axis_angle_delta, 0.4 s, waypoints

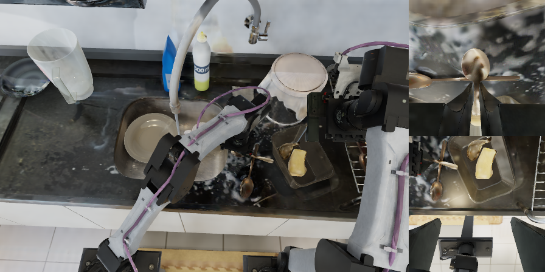R 276 -272 306, 47 0 -88, 2 -100 1, 87. L 346 -128 39, 2 -3 -100, 97 -26 3, 8. Camera -32 0 849, 48 1 -88, 4 -100 1

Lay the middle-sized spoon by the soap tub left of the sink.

right position: 0.0 0.0 0.0
left position: -7.9 13.2 1.6; rotation: 0.20 -0.84 -0.50 20.1; gripper: 0.0
